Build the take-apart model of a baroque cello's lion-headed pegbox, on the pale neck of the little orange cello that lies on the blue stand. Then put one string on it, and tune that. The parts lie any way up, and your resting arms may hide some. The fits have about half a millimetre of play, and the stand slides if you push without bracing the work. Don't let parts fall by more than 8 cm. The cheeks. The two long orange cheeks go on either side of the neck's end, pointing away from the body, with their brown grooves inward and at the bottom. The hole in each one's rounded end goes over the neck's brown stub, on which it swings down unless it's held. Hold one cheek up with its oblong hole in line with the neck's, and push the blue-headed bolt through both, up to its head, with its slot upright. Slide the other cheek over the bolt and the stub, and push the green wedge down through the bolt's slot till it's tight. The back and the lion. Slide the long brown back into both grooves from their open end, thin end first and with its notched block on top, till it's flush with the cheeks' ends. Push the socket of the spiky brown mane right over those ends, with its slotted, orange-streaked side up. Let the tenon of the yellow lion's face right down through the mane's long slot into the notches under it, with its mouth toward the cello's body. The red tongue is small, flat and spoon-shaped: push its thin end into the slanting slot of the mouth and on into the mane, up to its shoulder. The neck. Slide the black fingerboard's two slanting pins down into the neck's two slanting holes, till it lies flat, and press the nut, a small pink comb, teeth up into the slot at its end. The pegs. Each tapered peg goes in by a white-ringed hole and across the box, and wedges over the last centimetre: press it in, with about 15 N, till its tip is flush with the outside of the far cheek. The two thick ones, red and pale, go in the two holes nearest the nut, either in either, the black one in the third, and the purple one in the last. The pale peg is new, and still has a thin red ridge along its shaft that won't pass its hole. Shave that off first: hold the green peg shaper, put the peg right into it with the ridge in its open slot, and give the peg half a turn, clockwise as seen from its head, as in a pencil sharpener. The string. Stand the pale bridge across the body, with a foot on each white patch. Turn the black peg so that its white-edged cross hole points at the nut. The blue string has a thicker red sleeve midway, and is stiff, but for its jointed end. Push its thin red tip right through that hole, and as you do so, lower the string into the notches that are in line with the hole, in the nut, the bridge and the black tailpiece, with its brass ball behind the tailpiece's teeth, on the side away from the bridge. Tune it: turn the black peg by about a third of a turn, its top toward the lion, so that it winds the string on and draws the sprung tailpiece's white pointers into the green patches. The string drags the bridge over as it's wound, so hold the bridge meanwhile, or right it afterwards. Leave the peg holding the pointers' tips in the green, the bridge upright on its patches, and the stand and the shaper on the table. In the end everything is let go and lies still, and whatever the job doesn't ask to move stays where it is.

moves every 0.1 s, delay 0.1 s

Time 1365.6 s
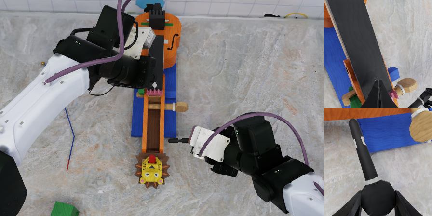C562 R528689330455568557533453582035 L498672360554579530583457464000

R498489508504502501490
R499495504
hold
hold
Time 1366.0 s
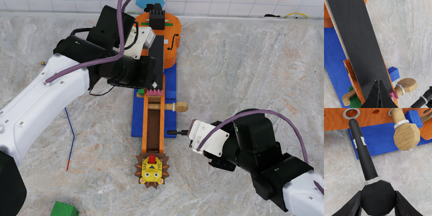C562 R528687331455566560534451580035 L498672360554579530583457464000

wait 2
R498500500
R496499500499500500490
R496499500
hold
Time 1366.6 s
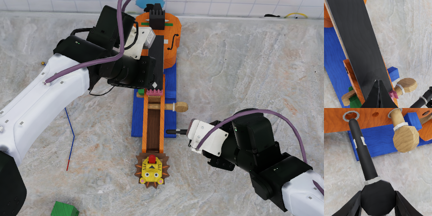C562 R526686332454566560534451580035 L498672360554579530583457464000

R501503499
R502504499
R502504499
R501503499
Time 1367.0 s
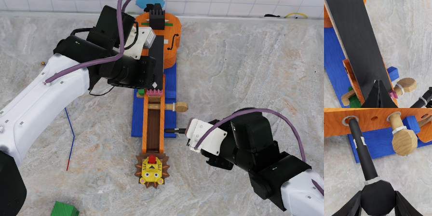C562 R526686332454566560534451580035 L498672360554579530583457464000

R501502499
R501502499
R502502498
R502502498
R502502498
R501502499
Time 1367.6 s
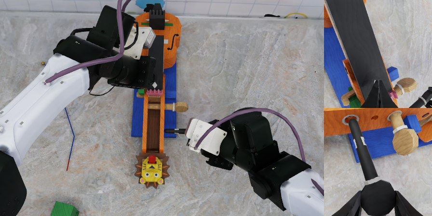C562 R526687332455567559534452580035 L498672360554579530583457464000

hold
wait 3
L501503501
L502505502501501500500
L501508501
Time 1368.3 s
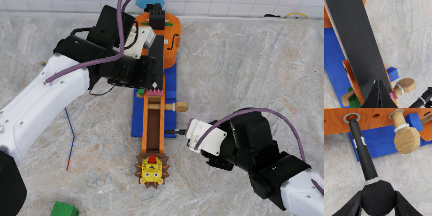C562 R526687331455567559534452581035 L498673361554579529583457464000

L500509500500500501500
R499500500 L495518494496499503500
R498500500 L490529489492499507500
R497500500 L481548477485498513500
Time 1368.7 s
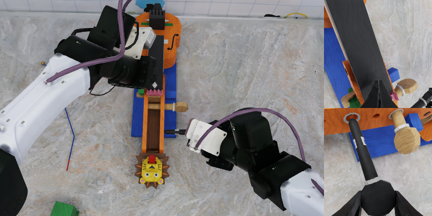C562 R526687331455567559534452581035 L498674360554580528583457465000

R497500500 L472565467478497518500
R497499500 L462579454471497524500
R497498500 L452597440463497529500
R497498500 L446608431459497533500
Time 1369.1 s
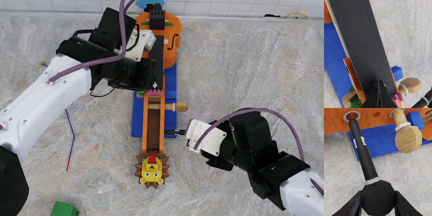C562 R526687331455567559534452581035 L498675360553580528583457465000

R497498500 L439618421454497537500
R497499500 L442615424455497536500
R497499500 L443613426456497535500
L443609425457497534500
L443610425457497534500
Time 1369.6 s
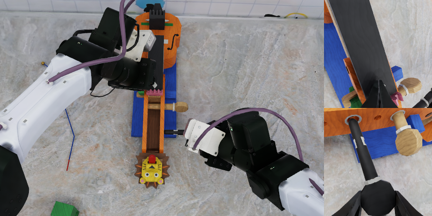C562 R525687331455567559534452581035 L498675360553580528583457465000

L443610426457497534500
R499500501500501500490 L443610426457497534500
R495500501 L443610425457497534500
R490501501 L443609425457497534500
R492501500 L443610425457497534500
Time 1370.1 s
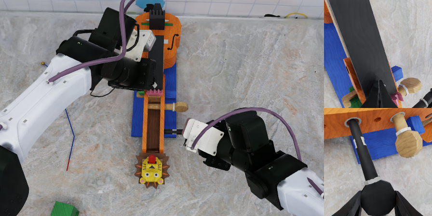C562 R524687332456567559534452581035 L498675360553580528583457465000

R496500501 L443610425457497534500
L443610425457497534500
L443610425457497534500
L443610426457497534500
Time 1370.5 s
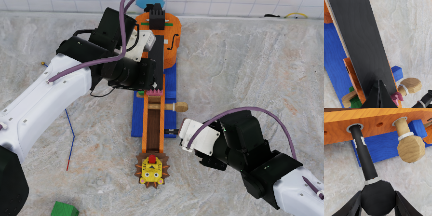C562 R523687332456567559535452581035 L498675360553580528583457465000

L443610425457497534500
L443610425457497534500
L443610425457497534500
R497500501501499501490 L443610425457497534500
R495499502501500502490 L443609426457497534500
R490500501 L443610425457497534500
R486500501 L443610425457497534500
R483499501 L443610425457497534500
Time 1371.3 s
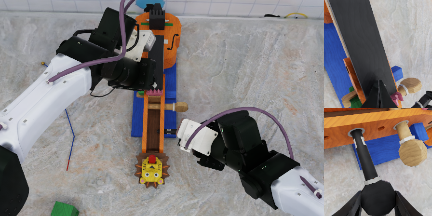C562 R521687332455567559535452580035 L498675360553580528583457465000

R481499501 L442610426457497534500
R482497500501498502490 L443610425457497534500
R484495499501497503490 L443610425457497534500
R486493499501496504490 L443610425457497534500
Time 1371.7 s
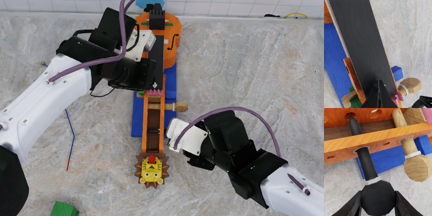C562 R516687332455567560535452580035 L498675360553580528583457465000

R484492498501495504490 L443609426457497534500
R483491498502495505490 L443610425457497534500
R482490498502494506490 L443610425457497534500
R480489497502494506490 L443610425457497534500
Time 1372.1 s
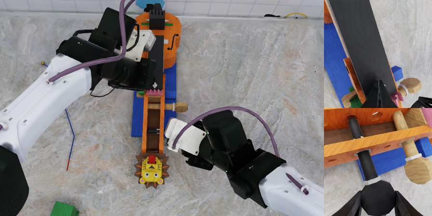C562 R516687332455567560535452580035 L498675360553580528583457465000

R478488497502493507490 L443610425457497534500
R476487497502493507490 L443610425457497534500
R476487497503493507490 L443610425457497534500
R476487497503493507490 L443610426457497534500
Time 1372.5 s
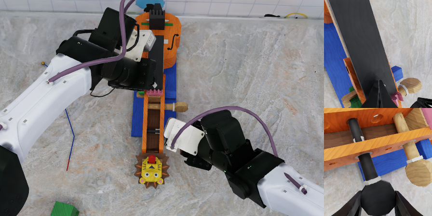C562 R515687332455567560535452580035 L498675360553580528583457465000

R478487497503493506490 L443610425457497534500
R467479494504488511490 L453607426458499530500
R455470490505483516490 L464605426458501526500
R447463487506479519490 L474603425459503523500
R439456484507476522490 L484600425460505519500
